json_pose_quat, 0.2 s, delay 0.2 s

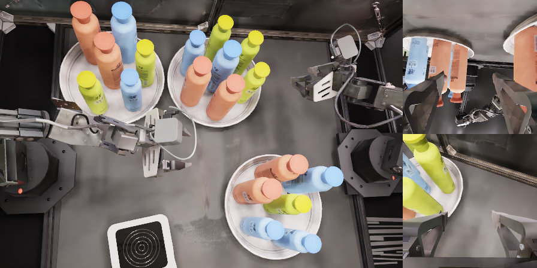R 221 -219 145, 59 38 -71, 45 -89 -10, 66. L 26 97 138, -6 -85 -52, 100 -3 -7, 65. Camera -109 192 846, 23 -18 -96, -5 -98 17
{"right": {"position": [0.221, -0.219, 0.145], "rotation": [0.135, -0.904, -0.197, -0.356], "gripper": 0.066}, "left": {"position": [0.026, 0.097, 0.138], "rotation": [0.319, 0.613, 0.618, -0.374], "gripper": 0.065}}

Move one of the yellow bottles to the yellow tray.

{"right": {"position": [0.218, -0.202, 0.180], "rotation": [0.139, -0.894, -0.264, -0.334]}, "left": {"gripper": 0.066}}
